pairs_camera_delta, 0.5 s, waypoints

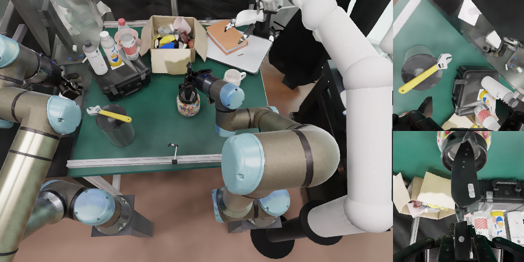R -29 -238 1005, -49 -42 76, -82 51 -24, 20. L -425 -164 796, -3 0 100, -63 -78 -2, 88. Camera 1054, 0 -46 -89

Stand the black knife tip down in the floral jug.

R: position x=+4 y=+14 z=+16 rotation rx=+0.9 ry=-0.8 rz=+0.3 grip=-20 | L: position x=+0 y=+0 z=+0 rotation rx=+0.1 ry=+0.0 rz=-0.2
